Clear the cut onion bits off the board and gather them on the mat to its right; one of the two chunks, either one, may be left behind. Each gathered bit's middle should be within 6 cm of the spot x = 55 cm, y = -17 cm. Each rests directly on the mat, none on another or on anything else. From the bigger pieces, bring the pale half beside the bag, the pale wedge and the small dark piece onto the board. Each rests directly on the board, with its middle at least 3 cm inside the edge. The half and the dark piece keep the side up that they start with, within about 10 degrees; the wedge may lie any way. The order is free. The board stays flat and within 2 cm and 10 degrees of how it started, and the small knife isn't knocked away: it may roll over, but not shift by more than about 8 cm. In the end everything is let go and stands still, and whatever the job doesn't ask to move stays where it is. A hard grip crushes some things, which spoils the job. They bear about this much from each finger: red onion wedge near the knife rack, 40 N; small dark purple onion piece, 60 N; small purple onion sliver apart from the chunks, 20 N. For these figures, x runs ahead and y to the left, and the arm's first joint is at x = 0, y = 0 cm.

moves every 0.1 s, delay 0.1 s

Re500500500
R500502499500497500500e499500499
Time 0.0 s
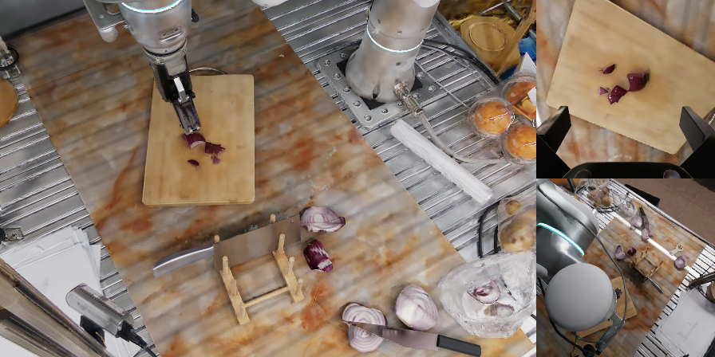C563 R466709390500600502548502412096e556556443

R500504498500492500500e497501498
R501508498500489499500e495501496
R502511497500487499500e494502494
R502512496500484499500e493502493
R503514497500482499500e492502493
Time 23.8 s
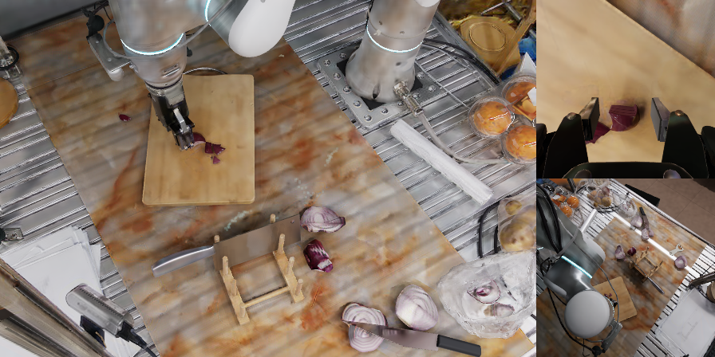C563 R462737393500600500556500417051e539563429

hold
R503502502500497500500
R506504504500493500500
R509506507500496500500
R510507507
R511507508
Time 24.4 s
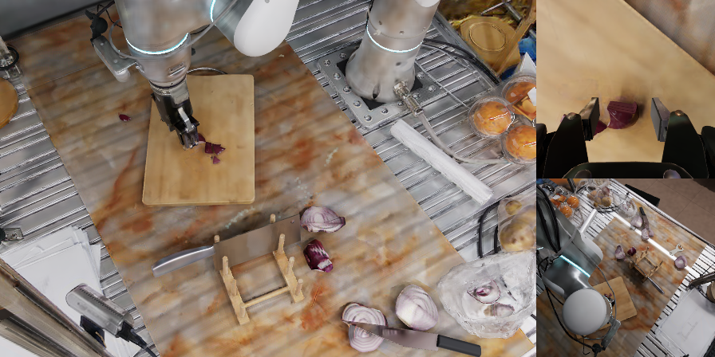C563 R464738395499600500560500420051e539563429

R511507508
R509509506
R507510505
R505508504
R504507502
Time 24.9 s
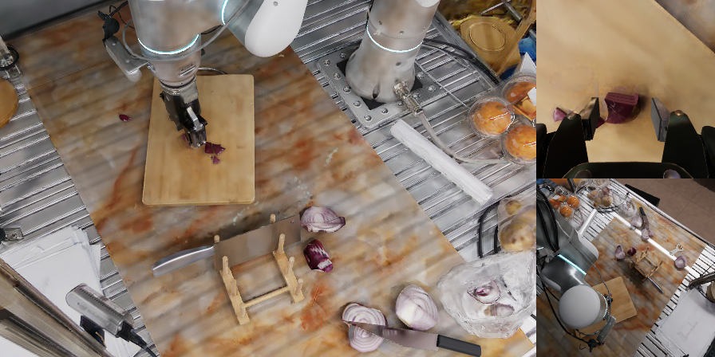C563 R467742398499600500560500420051e538563428

R502507501
R502507501
R502507501
R501504500500500499460
R501502500500500499460
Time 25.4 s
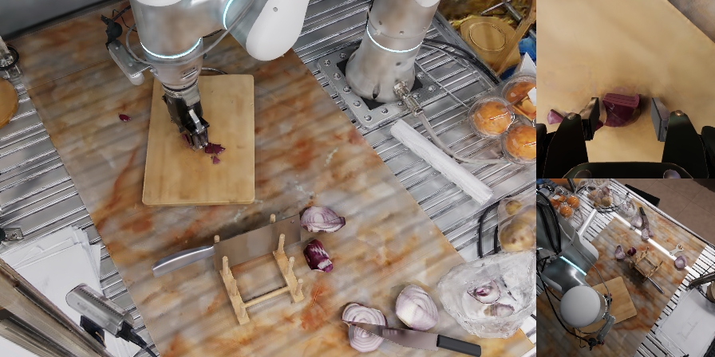C563 R468744398500600500560500420051e536564427

R499500499500500500460
R499500499500500501465
R500496499500500500469
R502492501500500500469
R498487499499500501469
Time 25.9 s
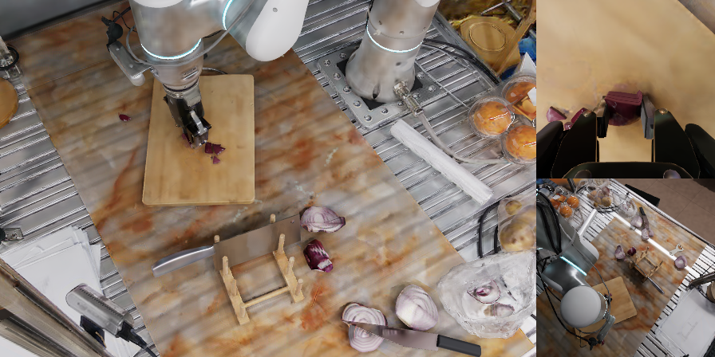C563 R468743398500600500560500420031e537564428

R498486499
R499487499
R498487498
R497491498
R497495498
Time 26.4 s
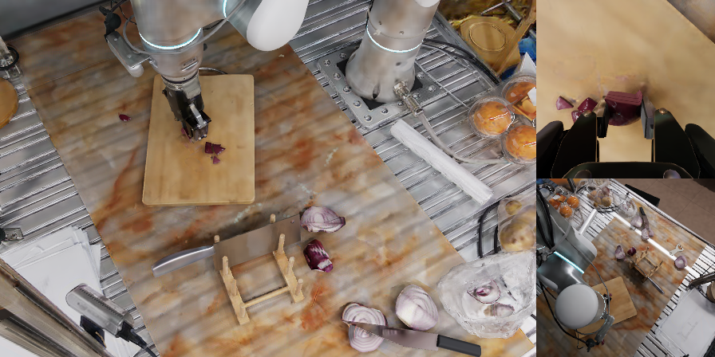C563 R468738398500600500560500420031e540562431

R498498499
R499498499
hold
R499499499
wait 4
R488500505e494503499
R460502519500499500490e478509500
R427505539500499500490e459518502
R409507557500500500490e449524508
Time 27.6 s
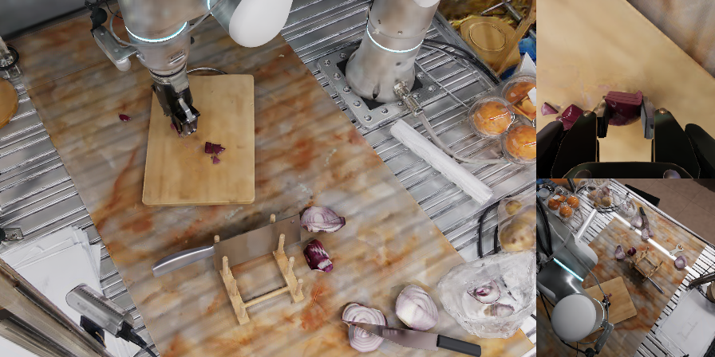C563 R456739406501600500563500423031e535564432

R412506562500501501490e452525513
R436504547e466519512
R469501520e485509506
R491500501
R499501497
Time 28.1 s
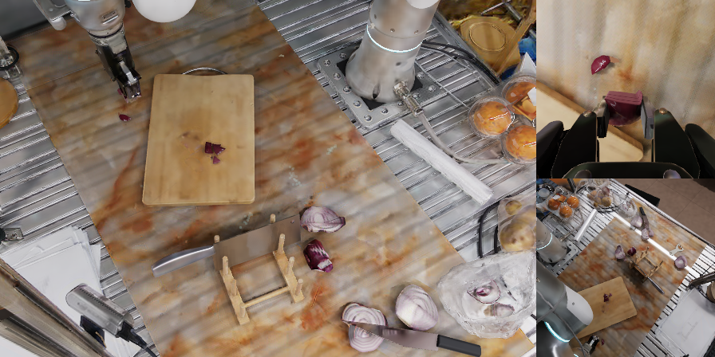C563 R431740424500600500562500422031e521571436

hold
hold
hold
R500504500
R500508500
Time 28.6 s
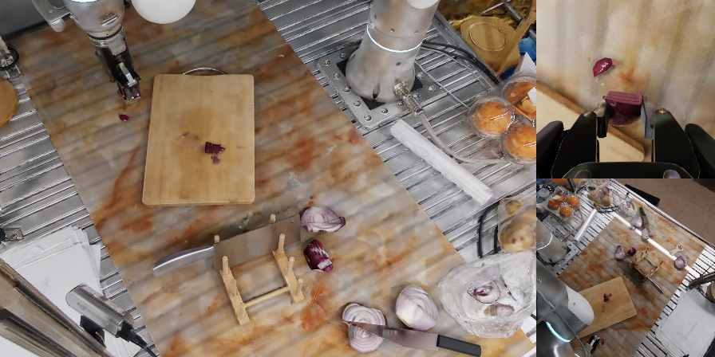C563 R431741424500600500563500422031e520572436

R501511500
R501512500
R501511501
R502510501
R501507501
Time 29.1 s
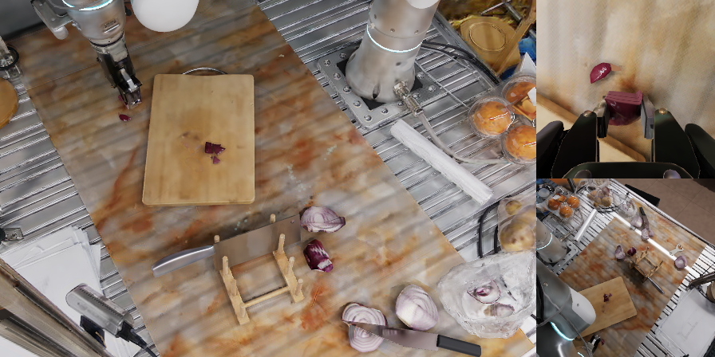C563 R431746423500600500563500422031e517574435

R502505501
R501503501500500500514
R501502501500500500514
R502496501500500500514
R502491501500500500510
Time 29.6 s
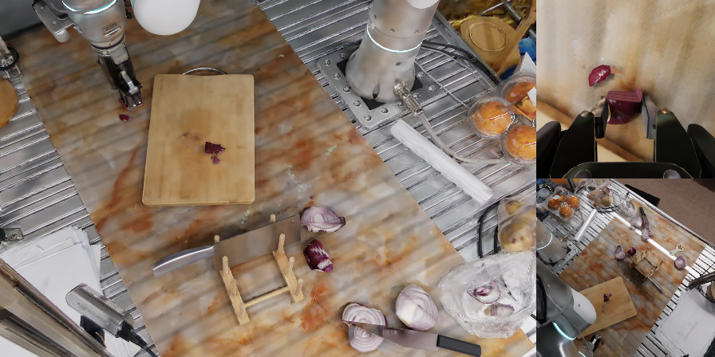C563 R431747423500600500563500422045e517574435

R500486501
R499485501
R499485500500500500483
R498485500500500500483
R497489500500500501484
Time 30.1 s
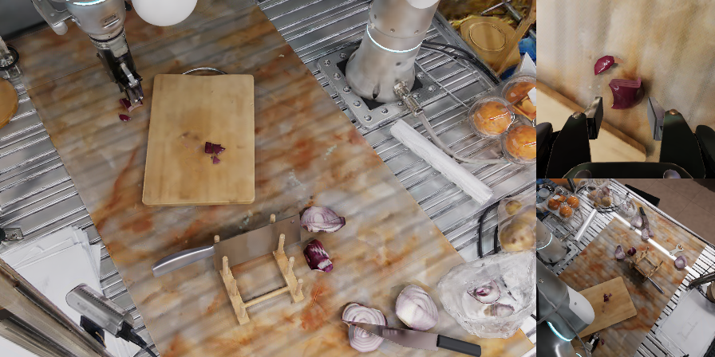C563 R432741424501600501563500423030e520572436

R497494500
hold
hold
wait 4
R509500488500495500500e505497496
R535498457500482500500e520490487
